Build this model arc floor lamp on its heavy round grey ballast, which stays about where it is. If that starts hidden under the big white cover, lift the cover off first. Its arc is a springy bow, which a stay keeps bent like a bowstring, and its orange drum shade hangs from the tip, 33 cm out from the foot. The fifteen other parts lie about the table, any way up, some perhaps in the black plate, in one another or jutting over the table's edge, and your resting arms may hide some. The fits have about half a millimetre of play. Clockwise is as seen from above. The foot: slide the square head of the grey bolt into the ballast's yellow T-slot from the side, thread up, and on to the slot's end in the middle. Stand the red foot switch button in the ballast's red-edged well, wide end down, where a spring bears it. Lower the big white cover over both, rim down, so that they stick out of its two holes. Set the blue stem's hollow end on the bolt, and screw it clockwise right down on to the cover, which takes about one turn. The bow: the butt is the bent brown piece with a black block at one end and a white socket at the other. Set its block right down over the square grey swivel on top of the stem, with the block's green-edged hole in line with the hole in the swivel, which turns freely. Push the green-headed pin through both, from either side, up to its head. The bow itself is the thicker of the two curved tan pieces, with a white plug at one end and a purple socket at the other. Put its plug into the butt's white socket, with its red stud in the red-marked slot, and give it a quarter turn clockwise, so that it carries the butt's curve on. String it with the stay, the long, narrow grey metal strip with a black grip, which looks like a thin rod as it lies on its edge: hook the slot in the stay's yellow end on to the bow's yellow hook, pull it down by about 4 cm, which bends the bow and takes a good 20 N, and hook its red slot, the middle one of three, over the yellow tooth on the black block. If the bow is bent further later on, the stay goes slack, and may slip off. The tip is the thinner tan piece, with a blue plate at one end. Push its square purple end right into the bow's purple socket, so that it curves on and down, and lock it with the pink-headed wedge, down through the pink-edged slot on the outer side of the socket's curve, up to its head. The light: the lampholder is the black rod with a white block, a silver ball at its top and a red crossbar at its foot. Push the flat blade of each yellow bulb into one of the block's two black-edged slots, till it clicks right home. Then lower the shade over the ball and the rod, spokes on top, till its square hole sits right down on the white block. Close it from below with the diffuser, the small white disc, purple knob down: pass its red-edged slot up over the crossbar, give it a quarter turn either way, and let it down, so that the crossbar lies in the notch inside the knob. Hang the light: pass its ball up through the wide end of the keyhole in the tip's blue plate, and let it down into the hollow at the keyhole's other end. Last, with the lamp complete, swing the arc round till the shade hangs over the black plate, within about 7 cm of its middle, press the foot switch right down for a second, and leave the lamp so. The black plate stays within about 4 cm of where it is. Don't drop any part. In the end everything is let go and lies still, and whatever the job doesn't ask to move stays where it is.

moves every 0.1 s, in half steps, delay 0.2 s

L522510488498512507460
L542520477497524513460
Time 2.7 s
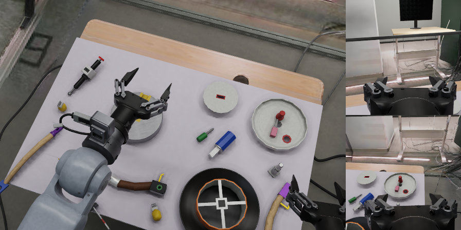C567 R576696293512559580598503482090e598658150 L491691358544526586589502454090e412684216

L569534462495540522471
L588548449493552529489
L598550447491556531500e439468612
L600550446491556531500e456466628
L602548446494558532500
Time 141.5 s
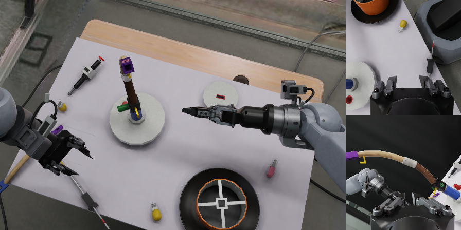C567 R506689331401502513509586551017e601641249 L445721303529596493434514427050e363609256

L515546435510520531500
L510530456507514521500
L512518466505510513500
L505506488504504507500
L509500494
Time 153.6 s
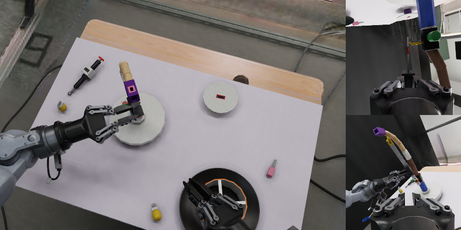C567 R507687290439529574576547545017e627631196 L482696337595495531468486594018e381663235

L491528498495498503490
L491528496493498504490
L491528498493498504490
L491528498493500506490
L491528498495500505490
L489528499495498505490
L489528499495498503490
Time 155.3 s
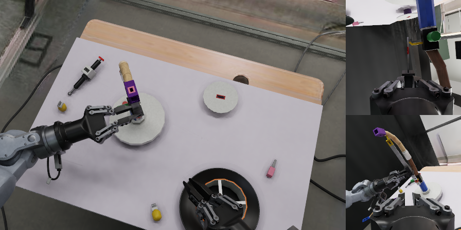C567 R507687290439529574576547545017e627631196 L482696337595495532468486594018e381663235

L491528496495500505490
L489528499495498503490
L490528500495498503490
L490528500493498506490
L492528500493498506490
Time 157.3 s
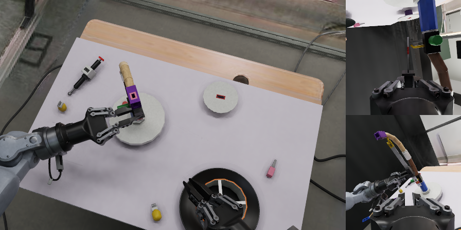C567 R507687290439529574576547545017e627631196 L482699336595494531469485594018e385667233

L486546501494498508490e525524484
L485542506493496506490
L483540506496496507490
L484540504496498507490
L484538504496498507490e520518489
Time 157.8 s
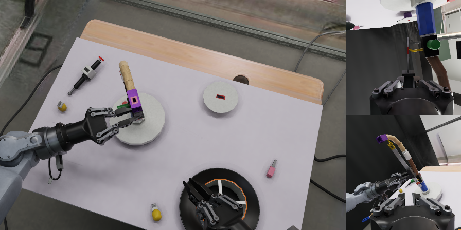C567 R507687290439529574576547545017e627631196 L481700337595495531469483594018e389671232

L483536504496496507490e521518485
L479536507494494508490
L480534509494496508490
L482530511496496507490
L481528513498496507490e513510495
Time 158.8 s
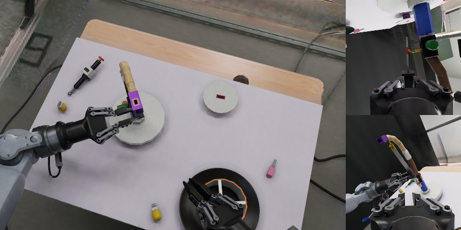C567 R507687290439529574576547545017e627631196 L481700337596496529470479593018e393675230

L484516510497496503490
L484516510497496503490
L484518512497496503490
L484518512497496505490
L484518510497494505490
L484518510497494503490
L484518510497496503490
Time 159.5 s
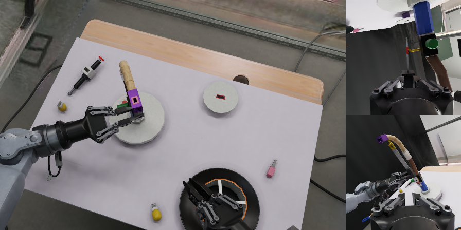C567 R507687290439529574576547545017e627631196 L481700337595495530470479593018e393675231

L484518510497496503490
L484518510497496503490
L484518510495496503490
L484518510495496503490
L484520510497496505490
L484520510497496505490
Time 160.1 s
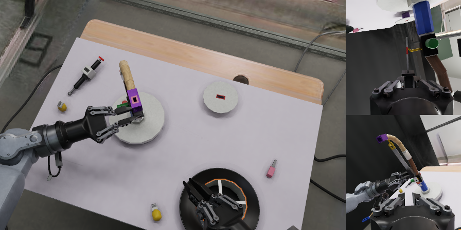C567 R507687290439529574576547545017e627631196 L481700337595495529470480593018e393675230

L486510510495494503490
L486500510494494501490
L486492510494494501490
L486490510492496500490
L486496510494496501490
L488504509e505504495
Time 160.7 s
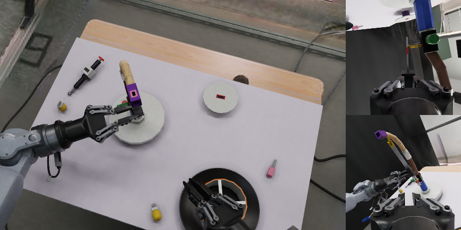C567 R507687290439529574576547545017e627631196 L481697338595495531469483594018e393674229

L488510509e507504494
L488510509
L488510509
L488510509
L488510509
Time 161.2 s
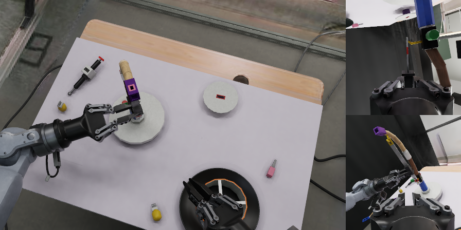C567 R507687290439529574576547545017e627631196 L481696337595495531469483594018e393675228

L488510509
L488512509
L488512509
L488512509
L488512509
L488512509
L488518509
L486526510
L485532508497494503490
L485536508495494503490
L485542508495494503490
L483546506495496503490
L483544506493496506490
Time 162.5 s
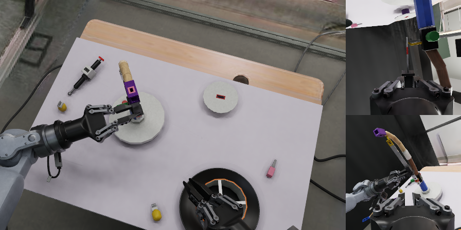C567 R507687290439529574576547545017e627631196 L481697338595494531468482593018e394675228

L483540508493496506490e511508495
L482540511496494507490e512508497
L481540513496494507490
L481532513498496507490
L481530515497494505490
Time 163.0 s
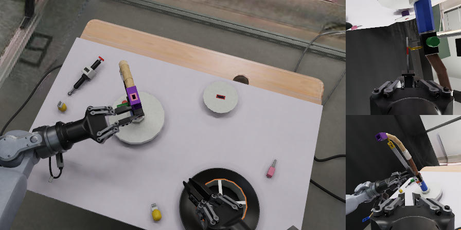C567 R507687290439529574576547545017e627631196 L481699338595494531468481593018e396677229

L479530514498494507490
L478530510496496509490
L479526514498496507490
L479524515499494506490
L482520517499494506490
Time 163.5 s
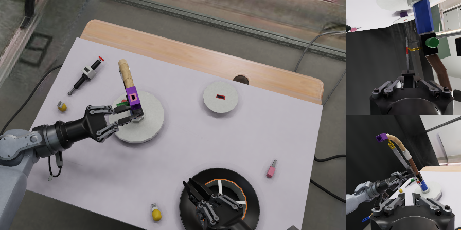C567 R507687290439529574576547545017e627631196 L481699339595495531469479593018e396677229

L481514515499494504490
L483516513497496505490
L483516513497496505490
L483516513497496505490
L483516513497496505490
L483516513497496505490
L482516511499496502490e503502497
L484516510499494502490e505504497
L484516512497494503490
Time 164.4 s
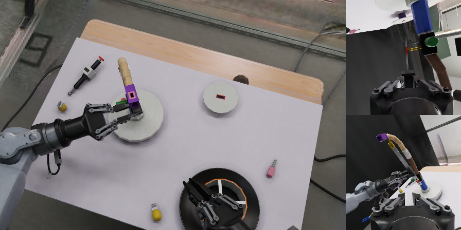C567 R507687290439529574576547545017e627631196 L480699339595495531469477592018e396677230

L484516510497496505490
L486518510497496505490
L486518510497496505490
L484516510497496503490
L484516510497496503490
L488510511
L490502511496496499490
L492496510495496497490
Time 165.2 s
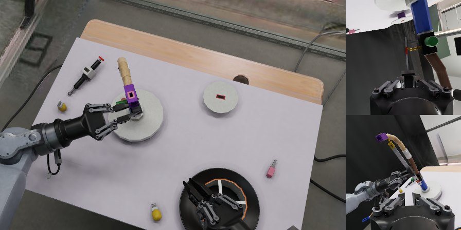C567 R507687290439529574576547545017e627631196 L480699340595495531469477592018e397677230

L496490509497496497490
L494496510
L490504511
L488508509
L488508509
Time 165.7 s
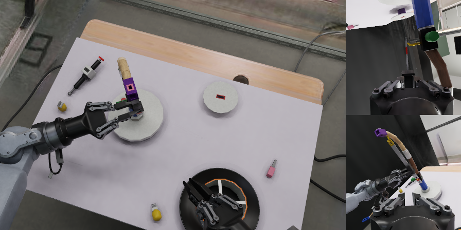C567 R507687290439529574576547545017e627631196 L481697340595493531468479592018e397677229

L488508509
L488508509
L488508509
L488508509
L488508509
L488508509
L488508509
L488508509
L488508509
L488502503492494500490
L489494499483492498490
L489500497487494499490
L493508496
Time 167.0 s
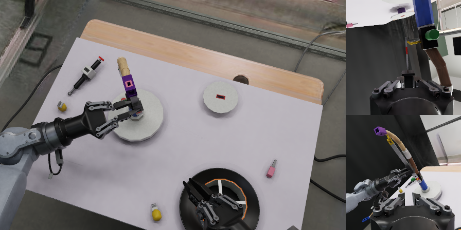C567 R507687290439529574576547545017e627631196 L481695340594493534465484592018e397677228

L494514499
L494514499
L494514499
L494514499
L494514499
L494514499
L494514499
L494514499
L494514499
L494514499
L494514499
L495518497494500501490
L496522493492502502490
L496528491490504502490
L498530490490504502490
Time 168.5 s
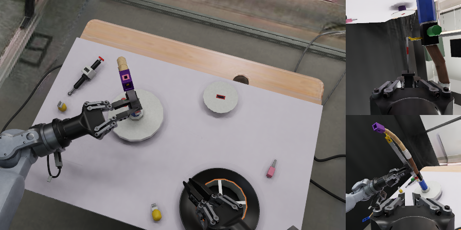C567 R507687290439529574576547545017e627631196 L480694339594493534465486593018e396677227

L497528495492502502490
L495524497492500502490
L495522497495500503490
L495522497495500503490
L495522497495500503490
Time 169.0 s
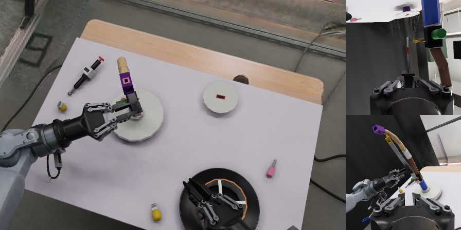C567 R507687290439529574576547545017e627631196 L481695338594493533467489594018e396676227

L495522497495500503490
L495522497495500503490
L495522497495500503490
L495522497
L496522499
L496522499
L495522497
L495522497495498503490
L495522497495498503490
L495522497
L495522497
L495522497
L495528495495500503490
L495536495495502503490
L495540495493502504490
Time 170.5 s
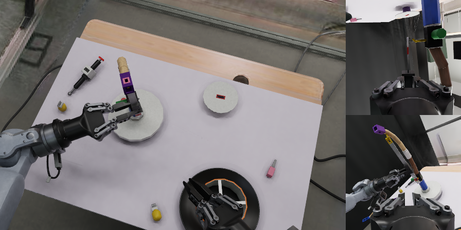C567 R507687290439529574576547545017e627631196 L481695338594493532467489594018e396676228

L495542495493502504490
L494544493493502504490
L492546494493500504490
L493544496493500504490
L493542496493500504490
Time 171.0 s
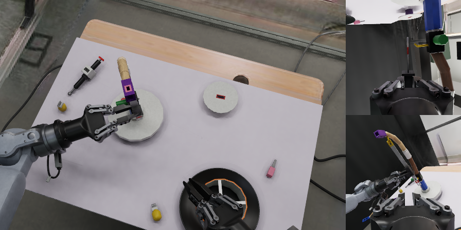C567 R507687290439529574576547545017e627631196 L481698338595493530470489595018e396677229

L492538500493498506490
L490538500495498505490
L492536502497498505490
L492536502497498505490
L492536500496498507490
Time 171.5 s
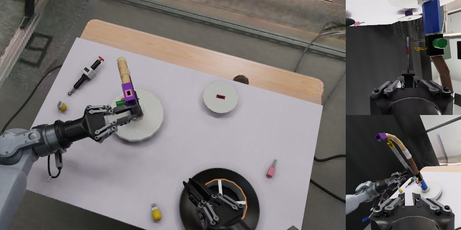C567 R507687290439529574576547545017e627631196 L481699338595492530470487594018e397677230

L489536497494498508490
L489532499494498508490
L489532499496500507490
L488530501498500507490
L489528505498498507490
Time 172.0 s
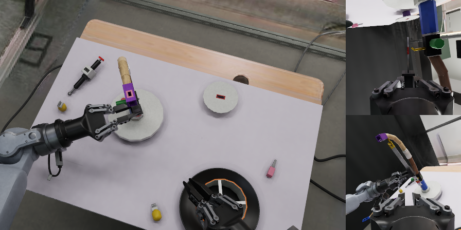C567 R507687290439529574576547545017e627631196 L481699339595493530470485594018e397677230

L490524502497498505490
L492520500497498505490
L492520500495498505490
L492522500495498503490
L490524500495498503490
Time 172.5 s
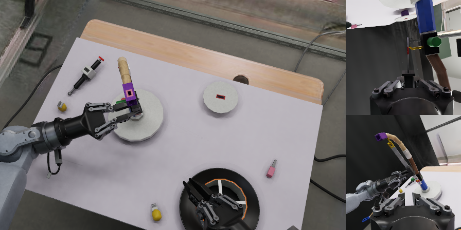C567 R507687290439529574576547545017e627631196 L481698340595493530470483594018e397677231

L490524500495498503490
L490526500495498503490
L490526500495498505490
L490526500495498505490
L490526500495498503490
L490526500495498503490
L490526500495498505490
L490526500495498505490
L490526500495498503490
L490526500495498503490
L492518502497498503490
L493512504499500502490
L495506503
L495502505500500502490
L495504505
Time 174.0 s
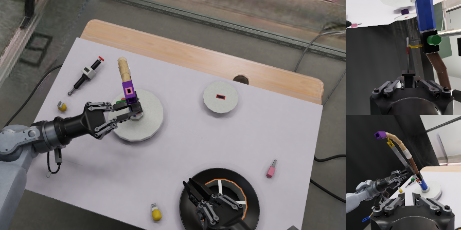C567 R507687290439529574576547545017e627631196 L481698339596493529471483594018e397677231

L493508504
L491510504
L491510504
L491510504
L491512504
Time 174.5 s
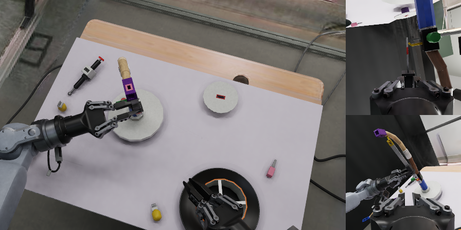C567 R507687290439529574576547545017e627631196 L481697339596492528471482594018e397677231

L491512504
L491512504
L491512504
L491512504
L491512504
L491512504
L491512504
L491506498490496502490
L494498491484494500490
L493504489488496501490
L496512491494500501490
L495516497
L495516497
L496516499
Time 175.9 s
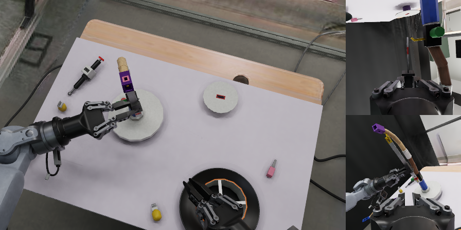C567 R507687290439529574576547545017e627631196 L481694339595493530469488594018e396676229

L496516499
L495518497
L495518497
L495518497
L495518497
L495518497
L495518497
L495518497
L495520495495500503490
L495524495493500504490
L496528493493500504490
L496530491492498502490
L496528491492498502490
L497524495495500503490
L495522497
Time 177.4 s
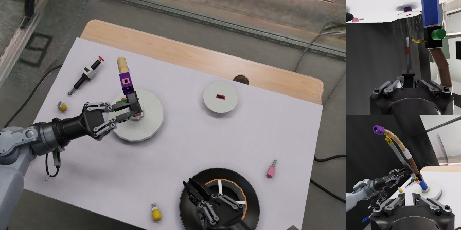C567 R507687290439529574576547545017e627631196 L481695338595493531469489594018e395676228

L495522497495500503490
L495522497495500503490
L495522497495500503490
L495522497495498503490
L495522497495498503490
L495524495495500503490
L495524497
L495522497
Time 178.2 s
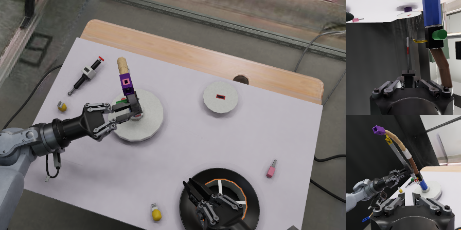C567 R507687290439529574576547545017e627631196 L481695338595493531469489594018e395676228

L495522497
L495522497
L495528497495500503490
L495536495495500503490
L497542495495498503490
L497544495493498504490
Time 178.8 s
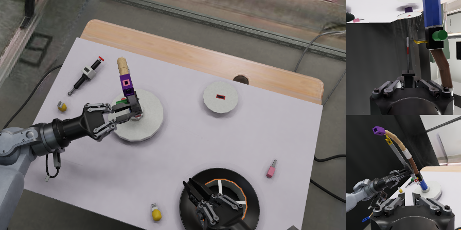C567 R507687290439529574576547545017e627631196 L481696338595493530469489595018e396676229

L495546495493500504490
L493546496493500504490
L493544498493498506490
L493540498493498506490
L492538500495498505490
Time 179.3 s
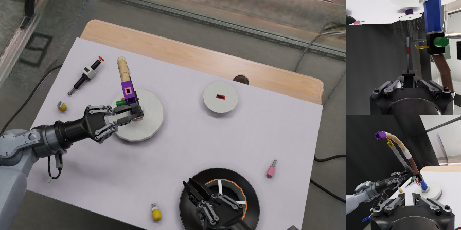C567 R507687290439529574576547545017e627631196 L481699338595492530469489594018e397677229

L490536502497498505490
L490536500498500507490
L491536498496500507490
L489534499494498508490
L489534499494498508490
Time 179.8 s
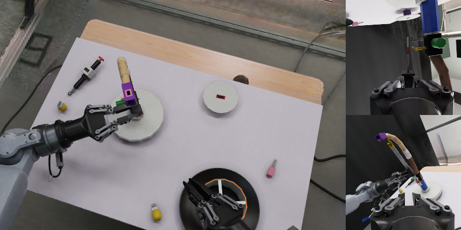C567 R507687290439529574576547545017e627631196 L481699339595492530469486594018e397677230

L490532500496498507490
L490530502498498507490
L491524504
L490520502497500505490
L490522500
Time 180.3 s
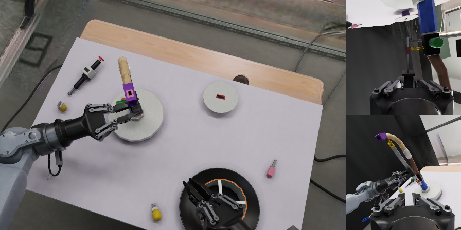C567 R507687290439529574576547545017e627631196 L481699339595493530469484594018e397677230

L490526500495498503490
L490526500495498503490
L490526500495498503490
L490526500495498503490
L490528500495498503490
L490528500495498503490
L490526500495498503490
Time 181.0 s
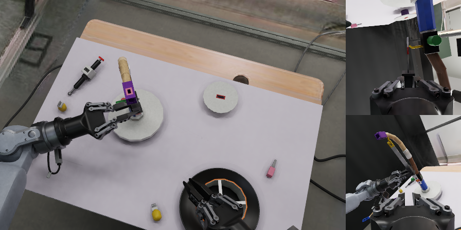C567 R507687290439529574576547545017e627631196 L480698339595493529470483594018e397677231

L490526500495498505490
L490526500495498505490
L490526500495498503490
L490526500495498503490
L490526500495498505490
L492520502495498505490
L495512503497500505490
L495506503499502502490
L495502505500502502490
L493506506
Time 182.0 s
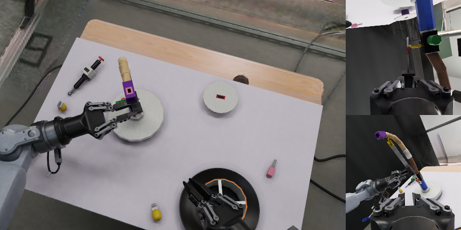C567 R507687290439529574576547545017e627631196 L481697339596493528471483594018e397677232

L491510504
L491512504
L491512504
L491512504
L491512504
L491512504
L491512504
L491512504
L491512504
L491512504
L491512504
L491512504
L490516502495496503490
L489520499493496504490
L489526497491496504490
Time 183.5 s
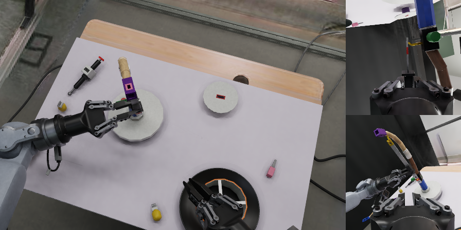C567 R507687290439529574576547545017e627631196 L481696340596493528472482594018e397677232

L488530495487496505490
L488534493489498505490
L490534492491498506490
L491536496493498506490
L490538494493500506490
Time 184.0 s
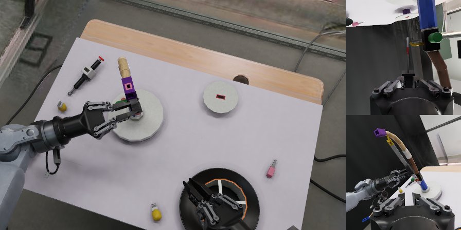C567 R507687290439529574576547545017e627631196 L480697339595494530470486594018e396676231

L491536496493500506490
L491534496493498506490
L491532496493498506490
L493532496493498506490
L493532496493500506490
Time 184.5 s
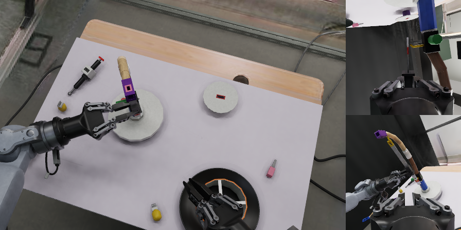C567 R507687290439529574576547545017e627631196 L480698339595494530470486594018e396676230

L493532496493500506490
L491532496493498506490
L491532496493498504490
L493532496493500504490
L493532496493500504490
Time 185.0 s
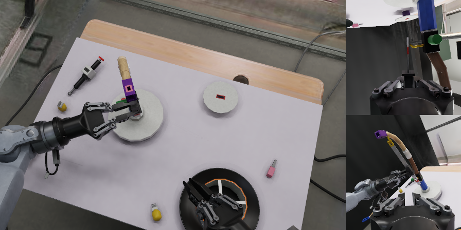C567 R507687290439529574576547545017e627631196 L480698339595495530470485594018e396676230

L491530498493498506490
L493532496493498506490
L493532496493498504490
L493532496493500504490
L493532496493500506490
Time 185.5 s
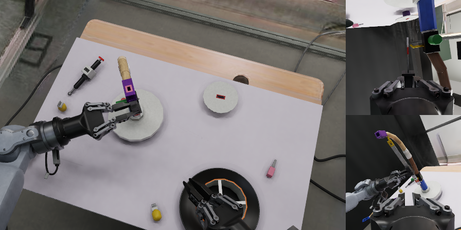C567 R507687290439529574576547545017e627631196 L480698339595495530470486594018e396676230

L491530498493498506490
L493530496493498504490
L492532494493500504490
L493532496495500505490
L491532498495498505490
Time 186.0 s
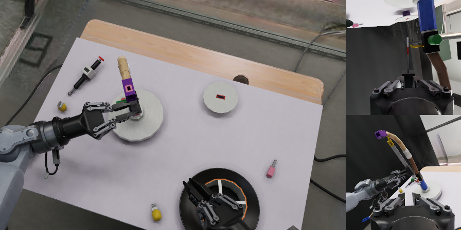C567 R507687290439529574576547545017e627631196 L480698339596495529470486594018e396676230

L493532498493498504490
L493532496493498504490
L493532496493498504490
L493532496493498506490
L493532496493498506490
L492530494493500504490
L493530496493500504490
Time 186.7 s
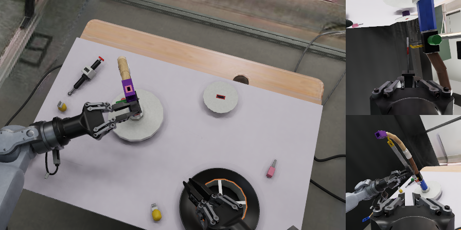C567 R507687290439529574576547545017e627631196 L480698339595495530470485594018e396676230

L491532498493498504490
L491532498493498506490
L491532498493498506490
L493532496493498506490
L493530496493500504490
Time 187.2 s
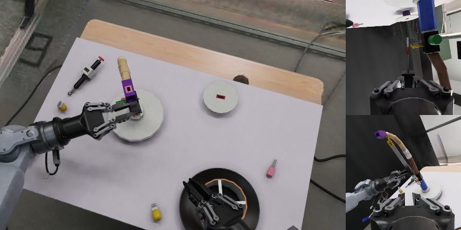C567 R507687290439529574576547545017e627631196 L480698339595495530470485594018e396676230

L493530496493500504490
L491532498493498504490
L491532498493498506490
L491532496493498506490
L493532496493498506490
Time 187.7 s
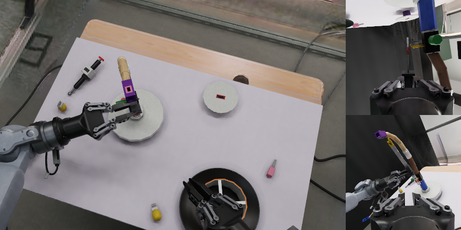C567 R507687290439529574576547545017e627631196 L480698339595494529470485594018e396676231

L493532496493500506490
L493530496493500504490
L491530496493498504490
L491532496493498504490
L493532496493498504490
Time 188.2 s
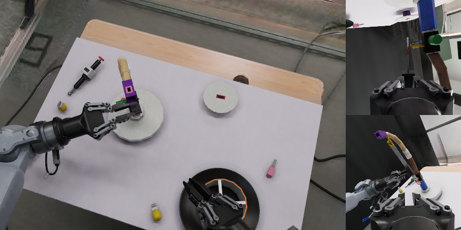C567 R507687290439529574576547545017e627631196 L480698339595495529470485594018e396676231

L493530496493498504490
L493530496493500506490
L491538496491502506490
L489544497489506505490
L487548499491502504490
L488548501491498506490
L489546499491498506490
L491546498491498506490
